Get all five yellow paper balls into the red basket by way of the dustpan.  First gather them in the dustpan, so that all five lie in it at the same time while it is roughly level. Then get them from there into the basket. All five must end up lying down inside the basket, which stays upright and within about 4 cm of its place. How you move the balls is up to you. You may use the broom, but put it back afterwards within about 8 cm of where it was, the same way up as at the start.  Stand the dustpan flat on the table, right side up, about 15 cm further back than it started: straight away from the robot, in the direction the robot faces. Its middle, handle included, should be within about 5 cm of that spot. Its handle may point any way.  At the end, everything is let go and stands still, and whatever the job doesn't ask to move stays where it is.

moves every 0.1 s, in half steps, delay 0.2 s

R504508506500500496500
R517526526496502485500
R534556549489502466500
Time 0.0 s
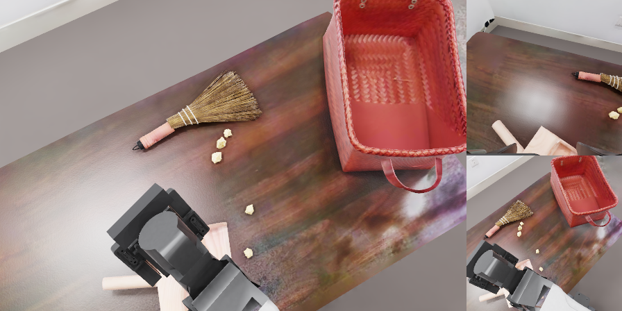C570 R463698287444565552567498574074

R560594575481502447500
R585626587471498435500
R607638588464492430500
R621636581458486434500
R625628568455480441500
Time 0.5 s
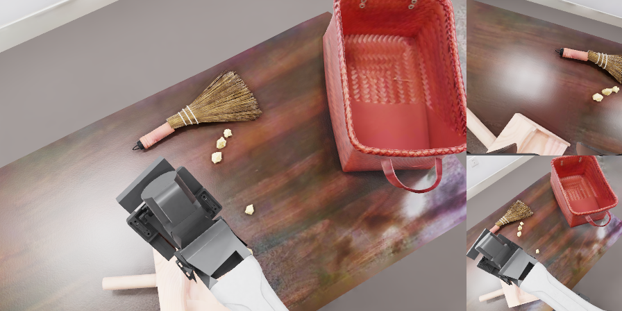C570 R474711298465583544569491572074

R625618550451478450500
R614604534452478462500
R595584523459480474500
R566558511471482482500
R535534506483486490500
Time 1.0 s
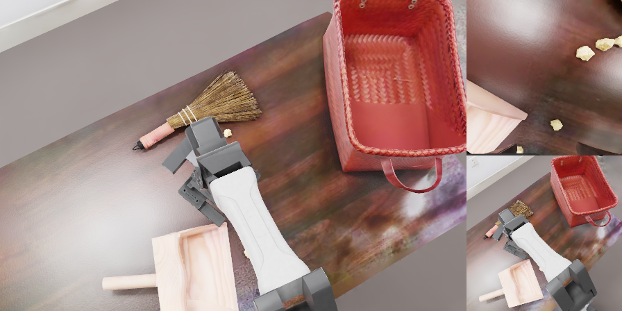C570 R498734309495599511561494579074

R516520499492488494500
R512516499493494497500
R512516493491496496500
R512516493491498496500
R512516494491498496500
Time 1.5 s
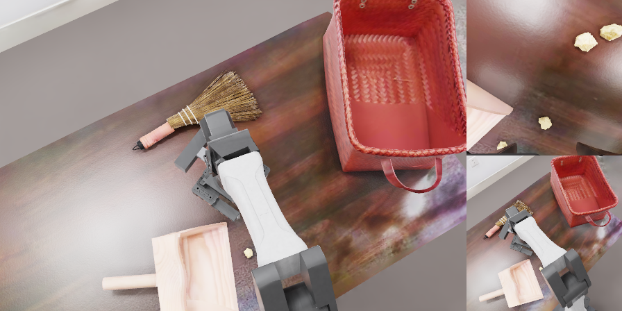C570 R503738311498600505557497582074

R511516496493498497500
R506512496
R504504497
R502502496
R502502496
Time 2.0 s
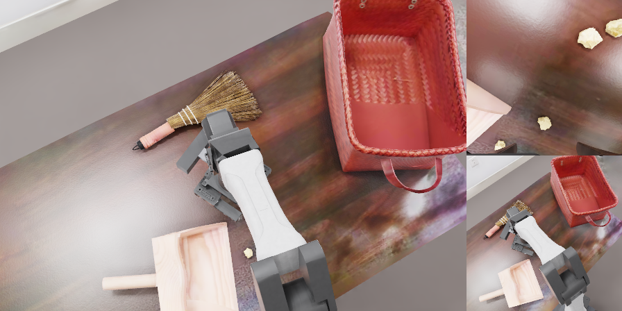C570 R504740311499600502555499583074

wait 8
R506528492498500499495
R510556487498500499495
R510568487496500498495
R506562492498500499495
R504544497500500500495
R502532496498500499495
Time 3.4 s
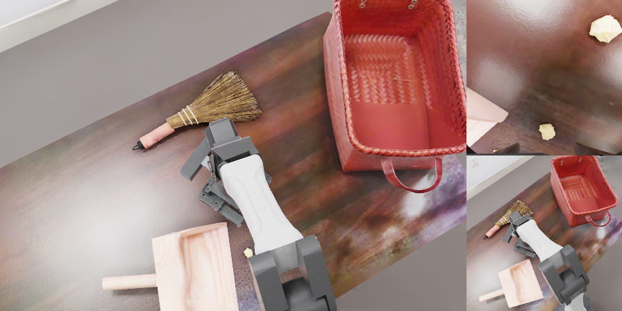C570 R505748309500600501556499583064

R501520498500500500495
R499514502500498500495
R500510500500498500495
R500508500500500500495
R500506500502500501495
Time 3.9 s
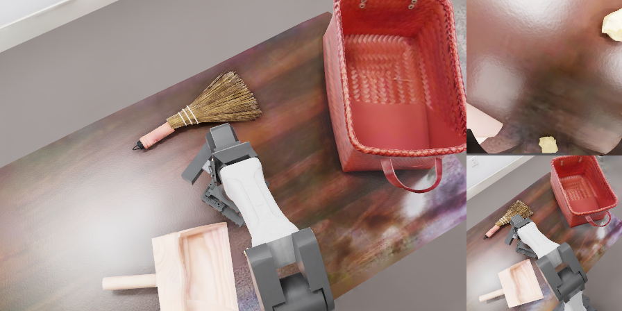C570 R506752308500600500556500583050

R499506502502500501495
R500504500500500500495
R500504500500500500495
R503504504501500498495
R502502501500500500495
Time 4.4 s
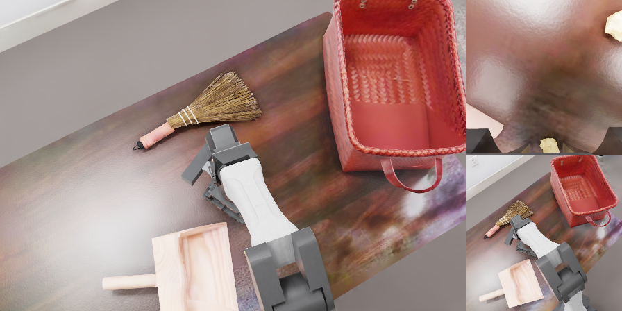C570 R505753308500600500555500583037

R503502499500500500495
R502502501501500498495
R500502496498500499495
R500502496498500499495
R500502496498500499495
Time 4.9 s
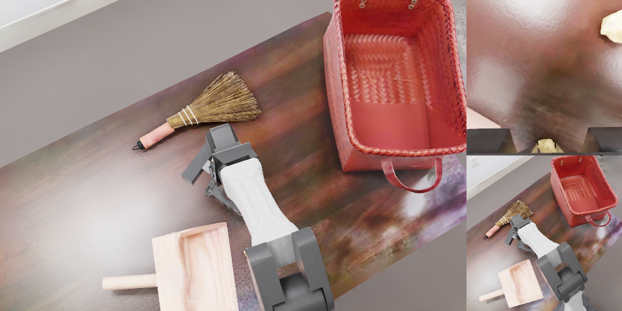C570 R506753309500600501555499583023

R499502497498500499495
R499502497498500499495
R499502497497500501495
R499456497499500502508
R499410497
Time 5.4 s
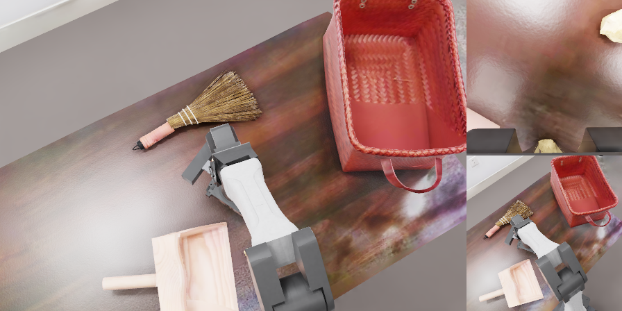C570 R506753309501600502555498583019

R494414513505500503500
R484432539520500509500
R487450532518500509500
R489456524516500508500
R489456524516500508500
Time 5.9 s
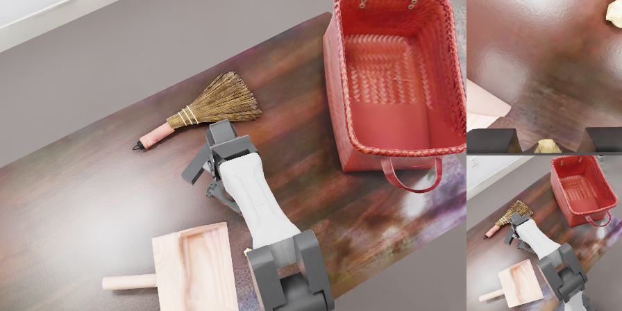C570 R507747306503600494555503583019

R488456525516500508500
R489460524514500507500
R493474514509500504500
R498490504
hold
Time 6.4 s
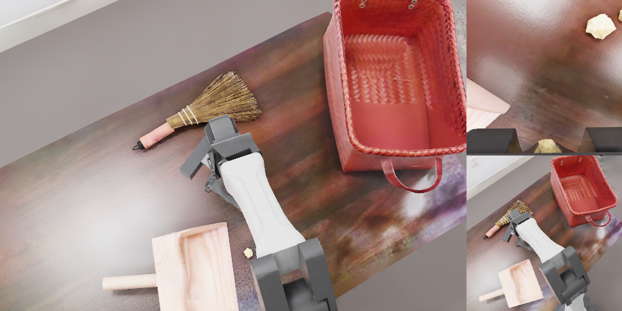C570 R506742309501600501555499583019

hold
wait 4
R491502476499516502500
R483502452498532504500
R474502428496544505500
R470502417495552506500
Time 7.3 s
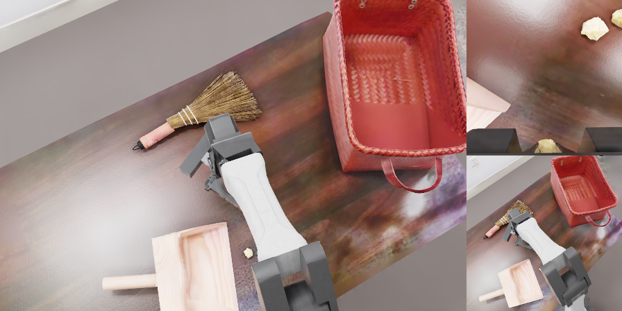C570 R506741308501600501558498582019

R462504416497554507500
R461506413497556507500
R463506414494558508500
R463506414494558508500
R462508416494560508500
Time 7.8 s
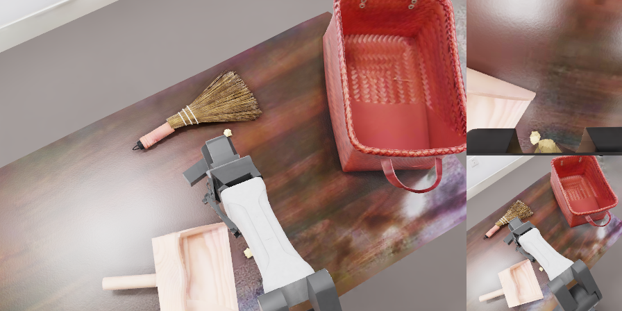C570 R502740294498600501579501561019

R462508416495558506500
R462508416492560507500
R463508414492560507500
R464514417492560507500
R463518418493558506500
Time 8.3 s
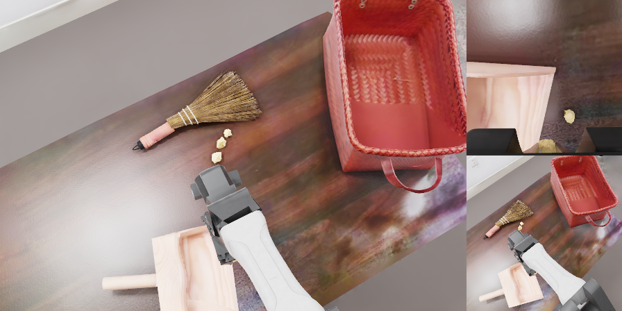C570 R496739279495600501595505531019

R462532427493550506500
R463546434492542503500
R468560447490530502500
R473568459491520500500
R486552469492512498500
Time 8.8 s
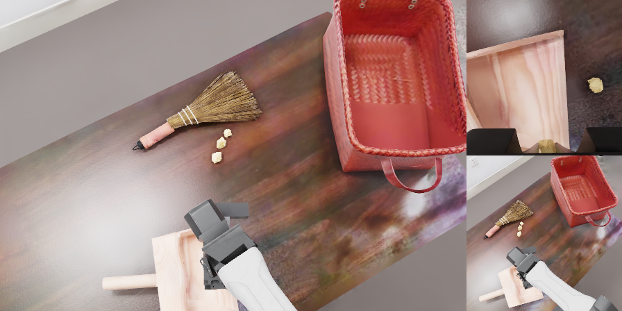C570 R489743267491599504599509504019

R496538471489508495500
R503526475489506495500
R503524479491504496500
R503522479493502497514
R505522480494500495509
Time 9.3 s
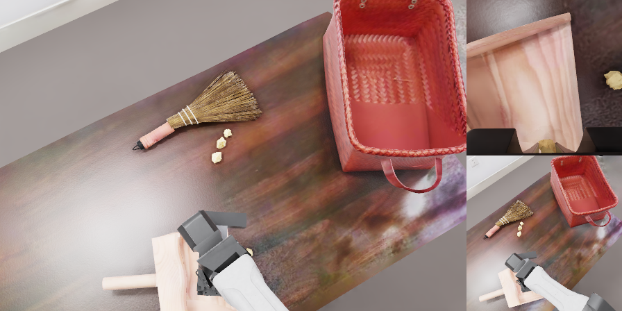C570 R486748265489599504599511498019

R504518482494500495500
R502512490
R502506496
hold
hold
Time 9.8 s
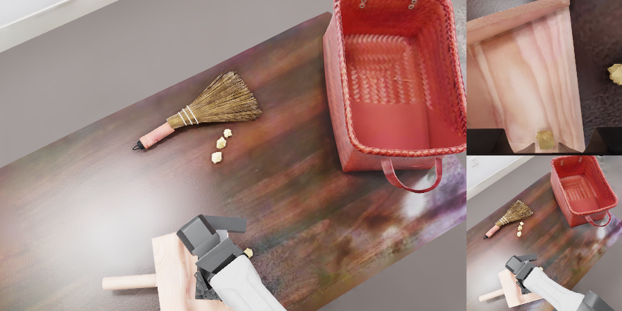C570 R486750263492600501600508497028

hold
R500476500
R500452500
R505428504501500503513
R500410522509500509513
R495428529513500510506
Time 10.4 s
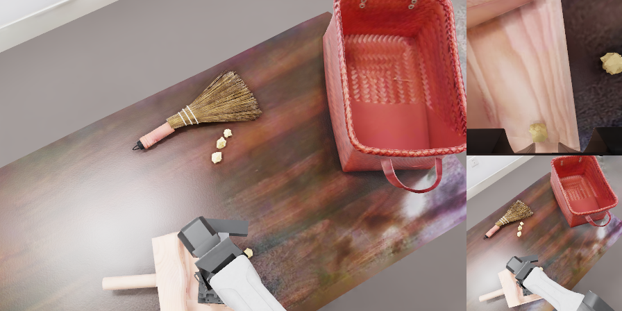C570 R488749260495600496600505496031

R492454527513498510500
R495474520508498506500
R499478517506498505500
R499478517506498505500
R497478516506500505500
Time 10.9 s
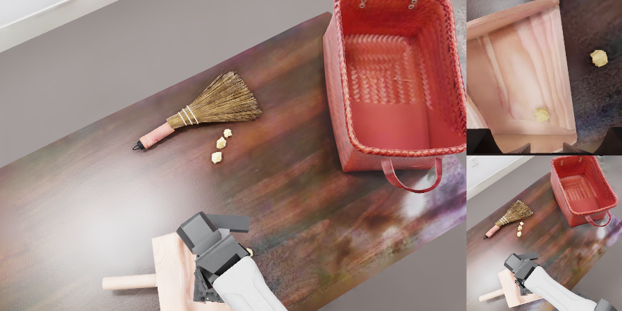C570 R488741261493600498600507497040

R496480514506500505500
R498486510505500504500
R500492504
hold
hold
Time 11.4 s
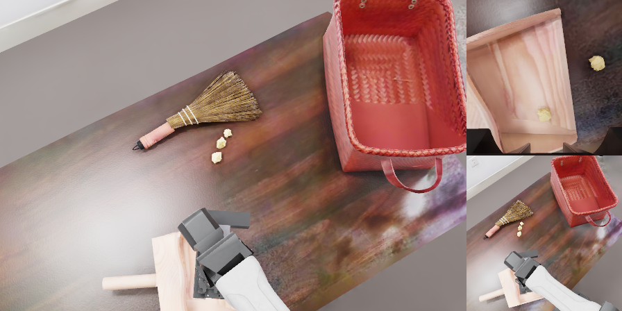C570 R488739263491600501600509497040

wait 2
R498498504
R494494513503500499500
R489488528
R486486544503498499500
R484488557500496496500
R483492569499494493500
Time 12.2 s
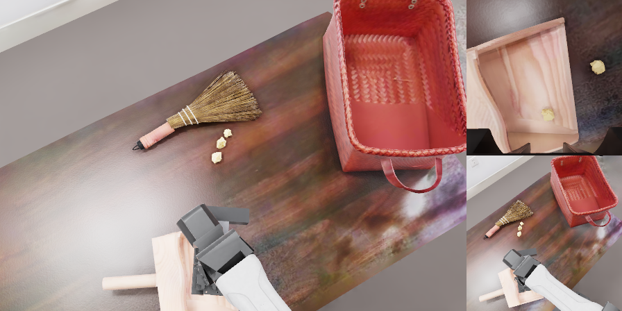C570 R486736266489599503599511497040

R482492580502492492500
R482492593503492493500
R487496602504492491500
R491502608503490488500
R495508613503490488500
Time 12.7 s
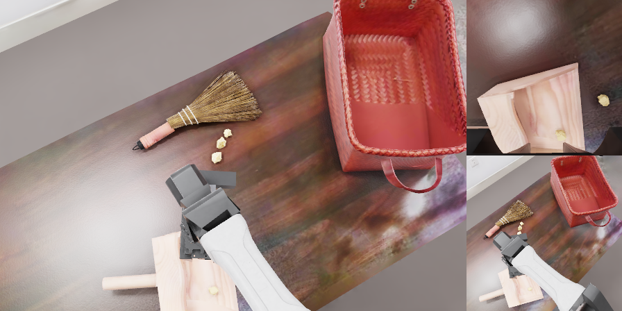C570 R481730282489599505599511500040

R501516615504490486500
R507522616504490486500
R511530612504490486500
R518538608502488486500
R523544601502488486500
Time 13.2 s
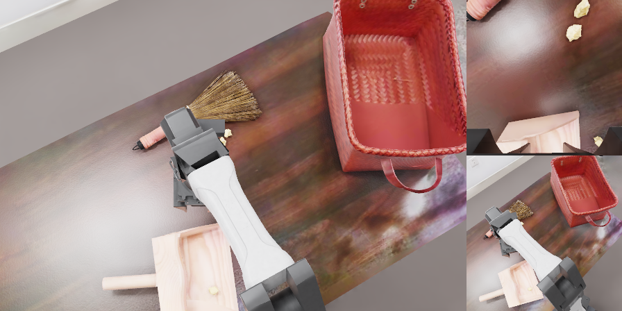C570 R478728306491599509599509505040

R526550594502490486500
R529554584501490485500
R531556574500490487500
R531558566500492487500
R532556553497492488500
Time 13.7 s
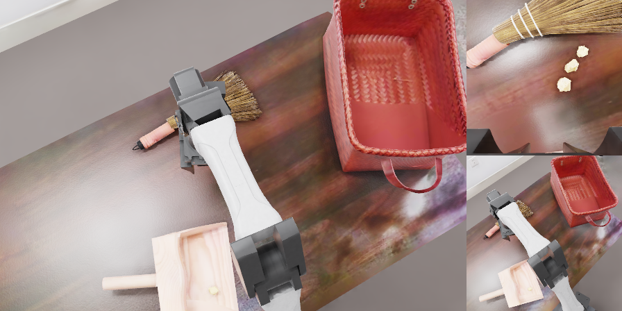C570 R481731326494599512599505510040

R529554542497494488500
R523550531497494488500
R518544517496496489500
R514538509495498491500
R512536503495500491500
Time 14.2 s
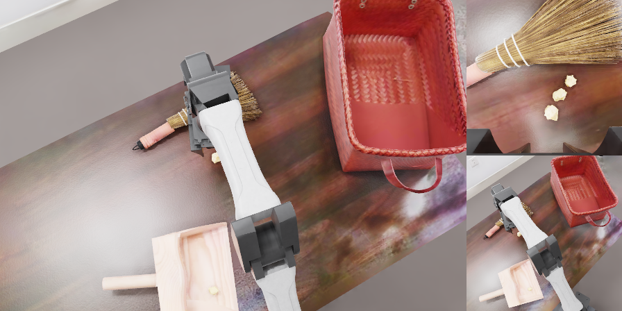C570 R485736336496599514599502514040

R510536502495500491500
R508536502493500492500
R508536502493500492500
R508536502494500493500
R510534498494500493500
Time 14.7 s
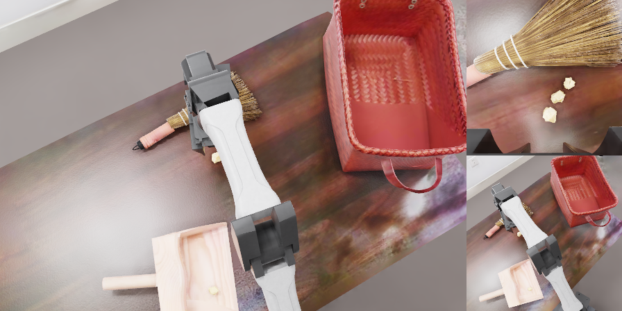C570 R485736337496599515599502515040

R508522497496500494500
R504516495
R503514495
R500510496
R499504497
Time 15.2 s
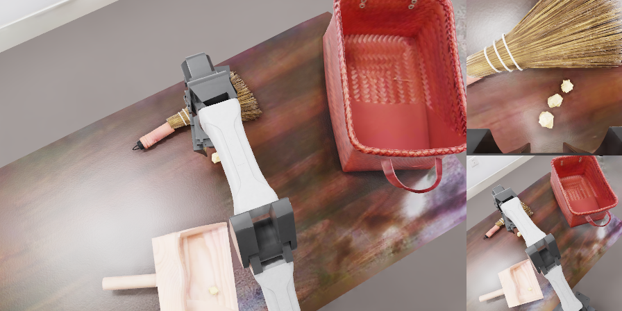C570 R486740337499599513599499515040

hold
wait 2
R498524504
R498548508
R499556502
R502550501
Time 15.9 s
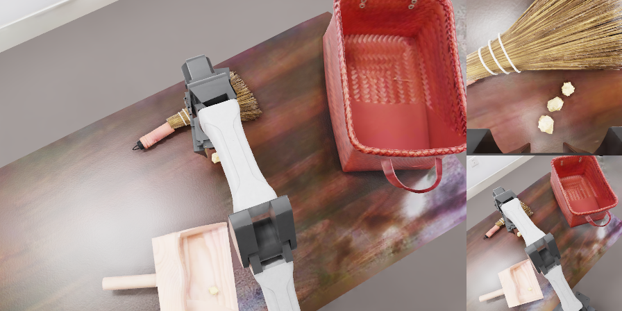C570 R486743338500599513599498515040

R502536501
R502526501
R502516501
R503510499
R503506499499500502495
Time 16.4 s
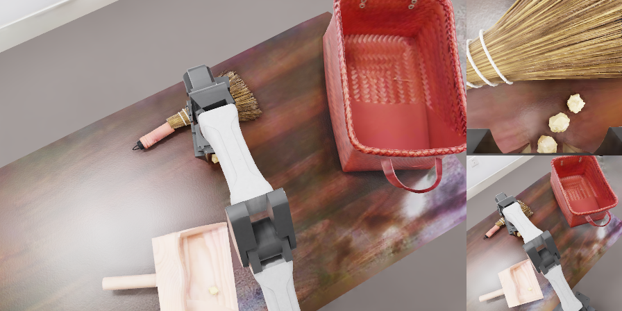C570 R486752338500599512599498515040

R503504499499500502495
R503504499497500501495
R502504496497500501495
R501504498497500501495
R501504498497500501495
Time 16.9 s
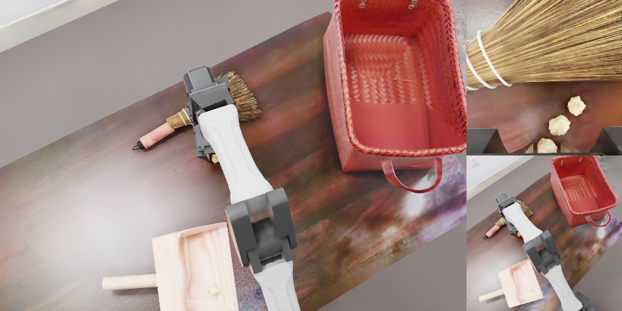C570 R486753339500599513599498515033

R501504498497500501495
R501502498498502499495
R499504497498502499495
R499502497498500499495
R499502497497500501495
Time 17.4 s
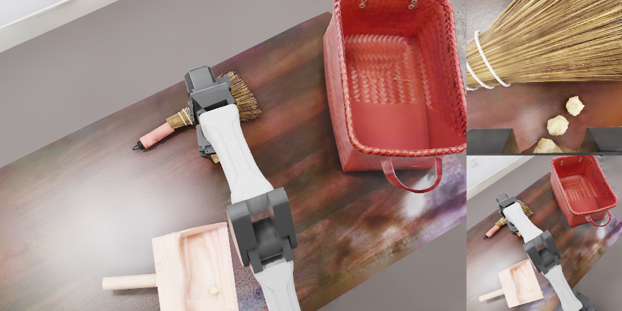C570 R486753339500599513599498515021

R498502499499500502495
R497502501500500500508
hold
R499456497
R498410495
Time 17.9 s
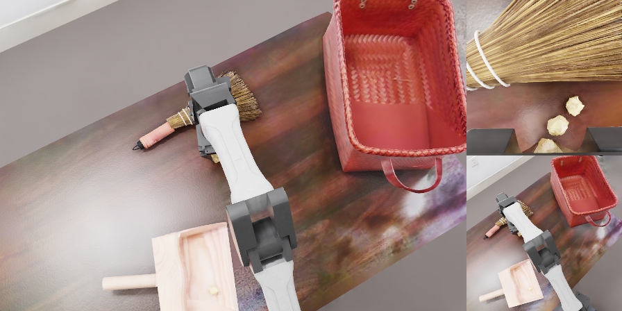C570 R486753339500599513599498515020

R495414506507500503500
R488430525519500507500
R492456516515500505500
R494460513513500506500
R494460513513500506500
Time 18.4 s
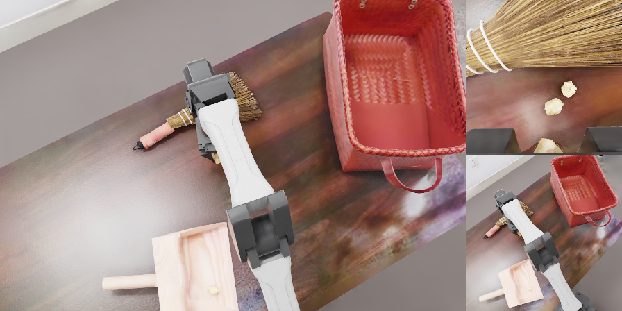C570 R487747336502600506599497515020

R492460512512500503500
R493462510511500505500
R495462511511500505500
R494464508509500504500
R495472506507500503500
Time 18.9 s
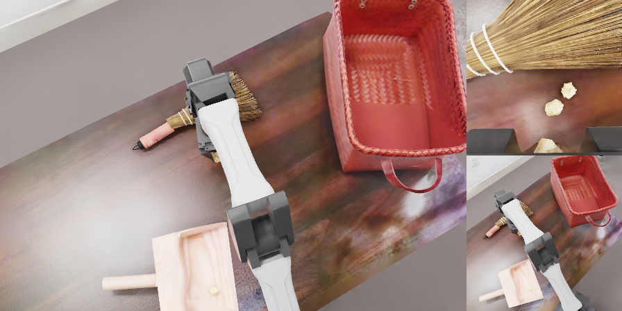C570 R487746337502600508599497515020

R496484505
R498496499
hold
hold
R500502467497502501500
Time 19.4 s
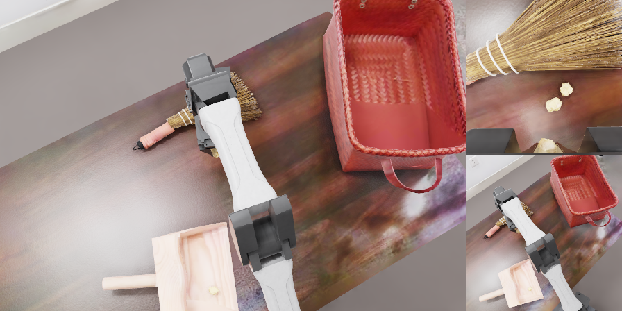C570 R487742338500599512599498515020

R502502439496504503500
R505500410490506502500
R504502427491506500500
R498508424490506502500
R496518414490506502500
R498518397486506502500
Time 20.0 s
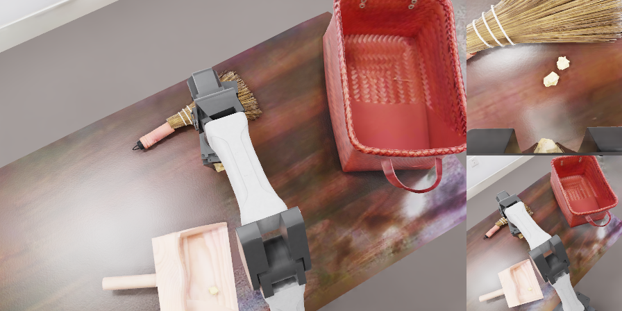C570 R488739329498599513599501511020

R497514421488506501500
R497512423490506502500
R497514417490506502500
R500516398487506500500
R497514421491504500500
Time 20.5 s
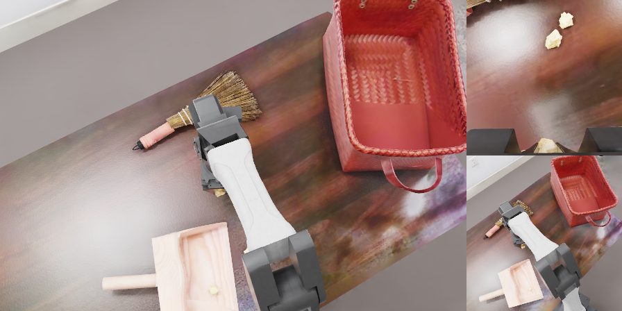C570 R489739314496599510600503507020

R499514422490506502500
R500518416488506501500
R503518400487508500500
R499516422489506499500
R499516422490506502500
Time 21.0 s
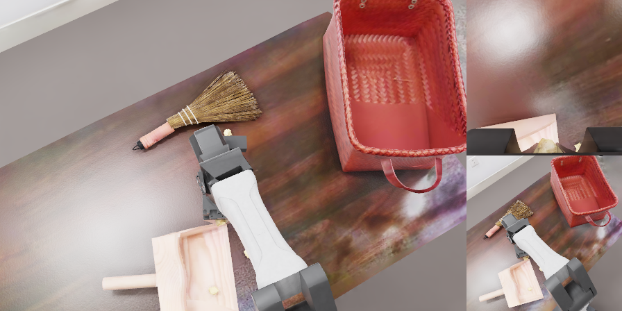C570 R489738298494600507600506504020

R501518414488506501500
R505520396487506500500
R500518420489506499500
R499526433489506499500
R496538434487508498500
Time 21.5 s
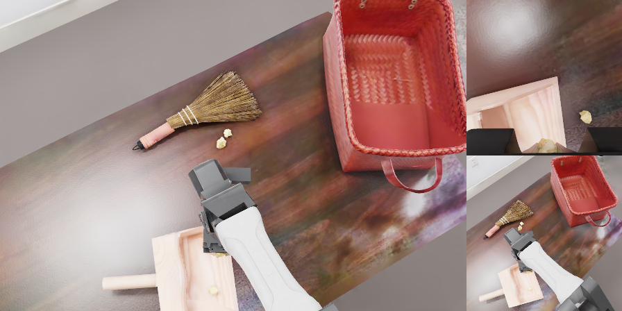C570 R489738282492600505600508501020

R495556431487506498500
R489566439488504497500
R490564455489502495500
R495560464489502495500
R501548474490502493500
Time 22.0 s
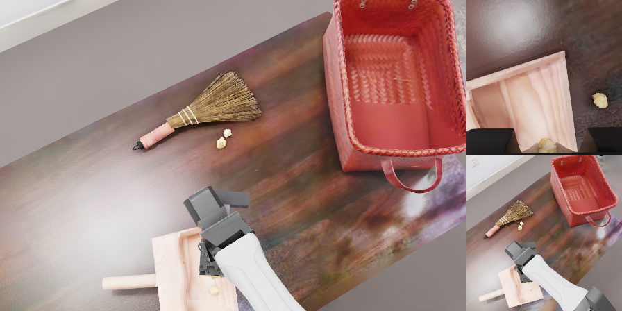C570 R486743273489599505599511498020

R508538473486502491500
R510534474486500491500
R511534476487500490500
R511534476487500490514
R511532476487500490509
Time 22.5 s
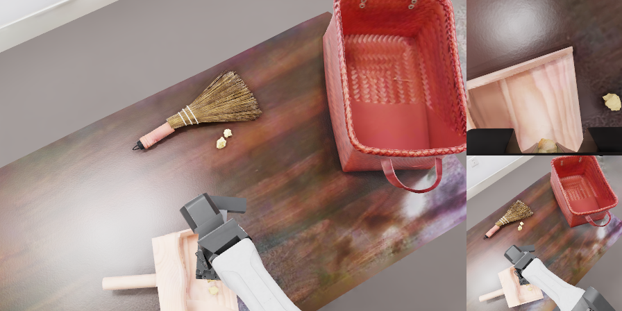C570 R485746273488599506599513497020

R509526480490500493500
R507514490495500496500
R504506497
hold
hold
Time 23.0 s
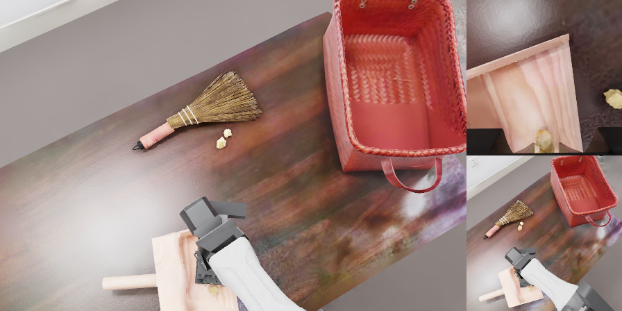C570 R486750270491600500600509497029

hold
R500476500
R500452500
R506430507502500501511
R502412523510500507511
R499428530514500509506
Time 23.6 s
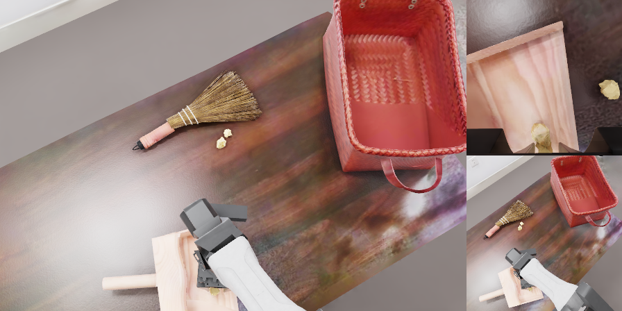C570 R488748267495600495600505496032

R496450527514498509500
R499470522510498507500
R501476516509498504500
R500476518509500504500
R500476518508500506500
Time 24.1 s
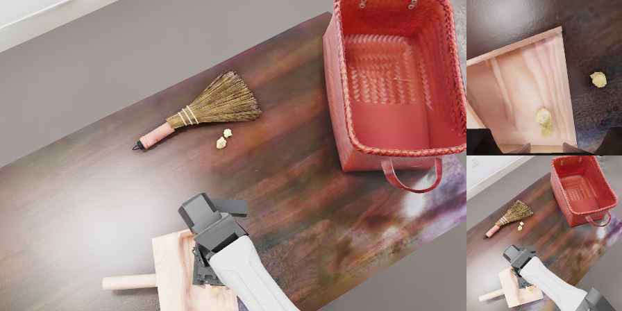C570 R487741268493600497600507497040

R499478515508500506500
R499484511505498503500
R498492504
R499500502
hold
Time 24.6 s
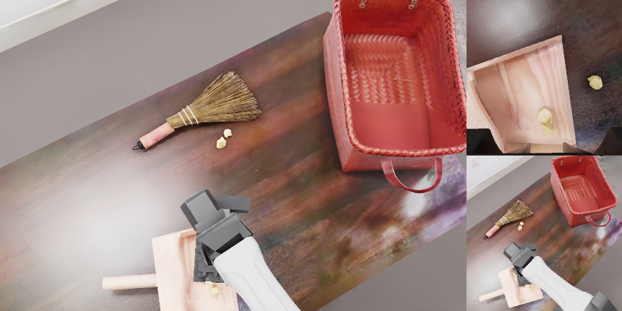C570 R487738270491600501600509498040

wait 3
R500502500
R501500503500496500500
R500500509501490498500
R500498518502484496500
R501496525504478495500
R504498533503472493500
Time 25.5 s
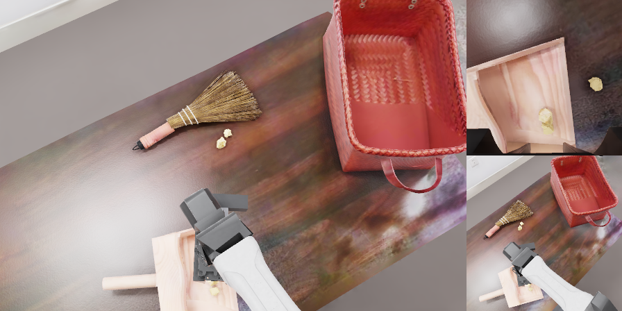C570 R487737271491600501600509501040

R507498537504466491500
R507500545506460492500
R511500552507454490500
R513500557505450489500
R513500561506444487500
